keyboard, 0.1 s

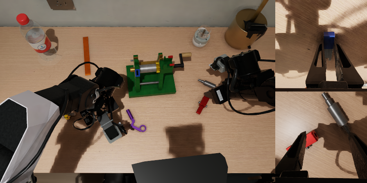R 255 634 256, -23 91 35, 89 5 45, 62. L -118 667 182, -5 99 9, -85 1 -53, 14. Camera 683, 0 93 37, 100 0 0

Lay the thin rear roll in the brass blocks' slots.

R> d2 r1 w2 i1 q4 L> x14
